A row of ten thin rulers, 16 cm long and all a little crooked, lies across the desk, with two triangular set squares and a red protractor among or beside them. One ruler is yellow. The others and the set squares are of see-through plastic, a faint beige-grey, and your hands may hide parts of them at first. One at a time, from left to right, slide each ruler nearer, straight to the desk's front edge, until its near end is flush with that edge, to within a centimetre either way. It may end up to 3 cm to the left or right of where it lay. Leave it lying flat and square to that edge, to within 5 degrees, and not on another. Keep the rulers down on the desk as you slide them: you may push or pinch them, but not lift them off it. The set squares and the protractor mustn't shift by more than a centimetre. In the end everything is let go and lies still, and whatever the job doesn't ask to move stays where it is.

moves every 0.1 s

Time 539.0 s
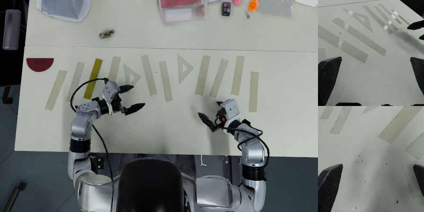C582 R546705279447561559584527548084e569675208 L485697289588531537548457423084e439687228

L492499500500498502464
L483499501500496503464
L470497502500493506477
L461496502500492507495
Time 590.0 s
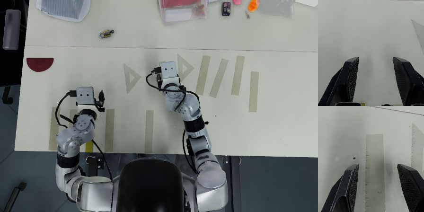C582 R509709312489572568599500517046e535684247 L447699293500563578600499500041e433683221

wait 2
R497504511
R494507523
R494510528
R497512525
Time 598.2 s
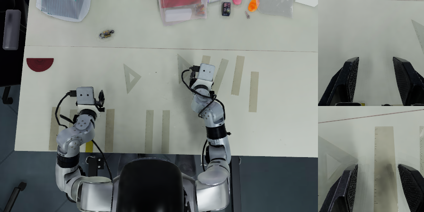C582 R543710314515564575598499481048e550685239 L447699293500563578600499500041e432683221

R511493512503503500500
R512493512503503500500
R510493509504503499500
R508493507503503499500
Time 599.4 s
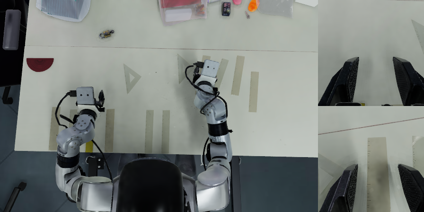C582 R546709318517562577598500478048e551684241 L447699293500563578600499500041e432683221

hold
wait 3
R502504509
R504507518
R507511522
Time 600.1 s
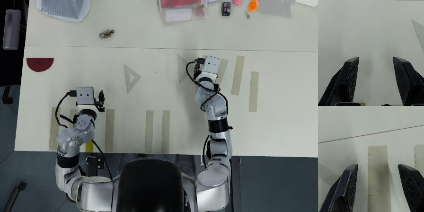C582 R546708321517561578598501478048e551683243 L447699293500563578600499500041e432683221

R506514519
R505517510
R503519503
R500514500
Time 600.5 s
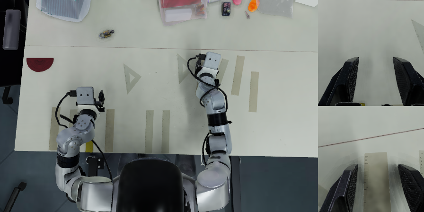C582 R548712326518561577597500477048e550681246 L447699293500563578600499500041e432683221

R498511499
R498508498499500500478
R498506498499500500478
R497506498498500500488
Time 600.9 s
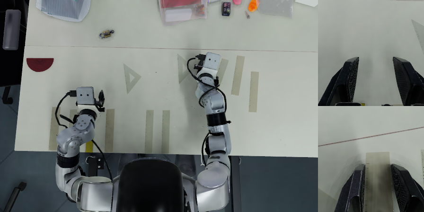C582 R549714326518560578597500477030e550681246 L447699293500563578600499500041e432683221

R497506498
R497506497
R498506497
R495505491498498500500
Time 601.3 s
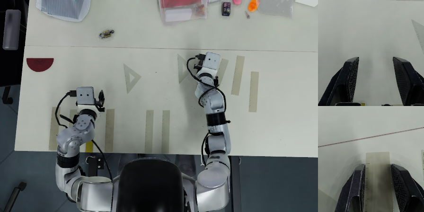C582 R548714326518560578597500477030e550682245 L447699293500563578600499500041e432683221

R493505485498497500500
R490505472498494500500
R488505464498492500500
R491504471498494500500
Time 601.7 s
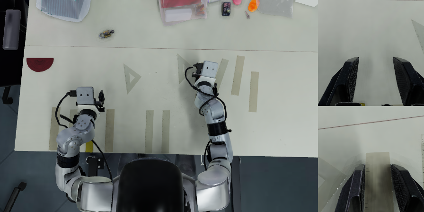C582 R546714318514559579598500482030e552685238 L447699293500563578600499500041e432683221

R491504470498493500500
R492505465498492500507
R492505462498492500500
R492504460497492500500
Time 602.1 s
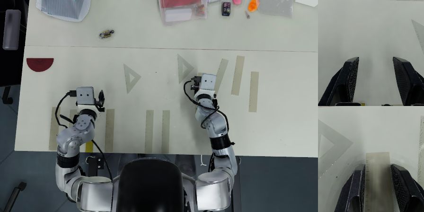C582 R543714308508559580600500490030e556686228 L447699293500563578600499500041e432683221

R494505457497492500500
R495504460498493500500
R497505459498495501500
R500504458498498500500
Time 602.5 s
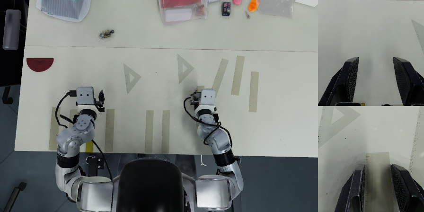C582 R542714296503559581600501496030e559686218 L447699293500563578600499500041e432683221

R502504460
R504503463
R505504465
R505504468
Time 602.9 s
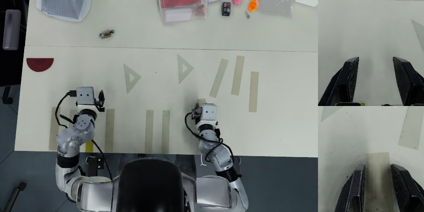C582 R543714283502559581600501497030e561682204 L447699293500563578600499500041e432683221

R504504473
R503504480
R503504483
R503505484497499499500
